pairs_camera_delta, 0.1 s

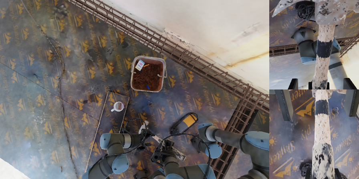R 189 338 842, 5 -17 98, 36 -92 -17, 29. L 105 312 839, 82 16 55, 30 -94 -17, 64. Camera 1281, 0 -9 -100

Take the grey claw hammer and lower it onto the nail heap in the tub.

R: position x=+0 y=+0 z=+0 rotation rx=+0.0 ry=+0.0 rz=+0.1 grip=-29 | L: position x=-100 y=-1 z=-26 rotation rx=+0.0 ry=-0.6 rz=-7.5 grip=+1
